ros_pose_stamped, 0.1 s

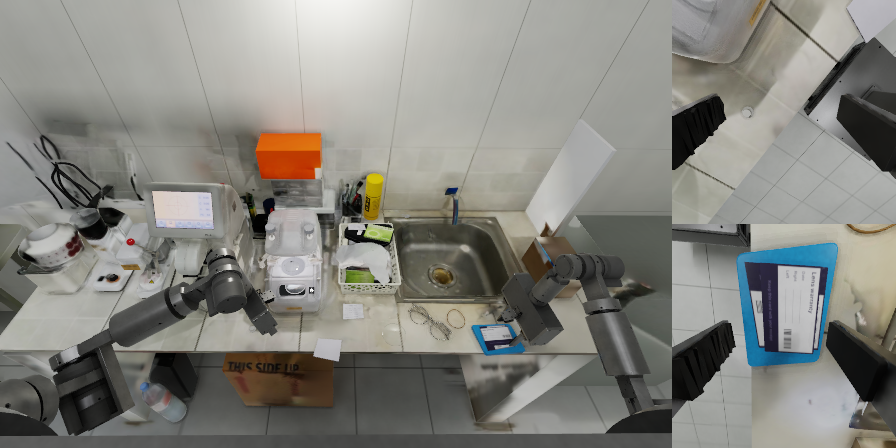R 479 -501 67, -1 7 -100, 100 8 -1, 67. L 488 191 121, 9 -13 -99, -81 -59 0, 84. Base. Camera 55 -1 937, 70 -1 -71, 0 -100 0
right_pose: {position: {x: 0.4788, y: -0.5013, z: 0.0666}, orientation: {x: -0.678, y: -0.735, z: -0.020, w: 0.028}}
right_gripper: {position: 0.0675}
left_pose: {position: {x: 0.4878, y: 0.1913, z: 0.1211}, orientation: {x: 0.889, y: -0.451, z: 0.069, w: 0.037}}
left_gripper: {position: 0.0841}
base: {forward: 0.0000, left: 0.0000, turn_left: 0.000}

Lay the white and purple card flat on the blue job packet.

right_pose: {position: {x: 0.4640, y: -0.5015, z: 0.0929}, orientation: {x: -0.677, y: -0.735, z: -0.020, w: 0.027}}
right_gripper: {position: 0.0664}
left_gripper: {position: 0.0830}
base: {forward: 0.0000, left: -0.0001, turn_left: 0.000}
